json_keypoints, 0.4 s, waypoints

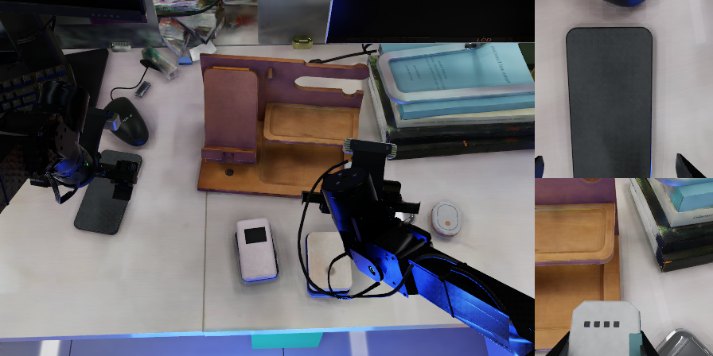R 403 -171 96, 81 -12 -58, -15 -99 0, 43. L 424 247 69, 26 -5 -97, -21 -98 0, 87. Camera -14 -13 854, 49 -2 -87, -3 -100 1
{"right": {"points": [305.9, -157.3, 164.9, 407.6, -140.5, 95.9, 398.3, -202.4, 95.6]}, "left": {"points": [393.0, 253.3, 184.7, 412.5, 194.7, 68.7, 434.7, 299.6, 69.0]}}

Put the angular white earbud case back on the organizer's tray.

{"right": {"points": [389.0, -75.6, 185.2, 488.7, -65.5, 115.6, 483.1, -109.7, 115.3]}, "left": {"points": [392.9, 253.3, 184.6, 412.4, 194.4, 68.6, 434.7, 299.9, 68.9]}}
